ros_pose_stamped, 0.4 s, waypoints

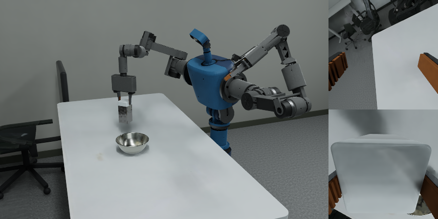R 503 -222 191, 0 2 -100, -62 79 1, 59. L 339 481 481, 84 -3 -53, -30 -85 -43, 68. Base. Head -14 45. Camera 1193 1524 826, -45 -83 -34, -88 47 0
right_pose: {position: {x: 0.5026, y: -0.2224, z: 0.1908}, orientation: {x: -0.326, y: 0.945, z: 0.009, w: 0.003}}
right_gripper: {position: 0.0590}
left_pose: {position: {x: 0.3394, y: 0.4810, z: 0.4805}, orientation: {x: -0.840, y: 0.246, z: -0.467, w: 0.121}}
left_gripper: {position: 0.0680}
base: {forward: 0.0000, left: 0.0000, turn_left: 0.000}
head: {pan: -0.243, tilt: 0.786}

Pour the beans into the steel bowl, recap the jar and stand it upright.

right_pose: {position: {x: 0.4706, y: -0.1678, z: 0.1949}, orientation: {x: -0.342, y: 0.940, z: 0.003, w: -0.003}}
right_gripper: {position: 0.0176}
left_pose: {position: {x: 0.3391, y: 0.4812, z: 0.4805}, orientation: {x: -0.841, y: 0.246, z: -0.467, w: 0.120}}
base: {forward: 0.0000, left: 0.0000, turn_left: 0.002}
head: {pan: -0.242, tilt: 0.785}
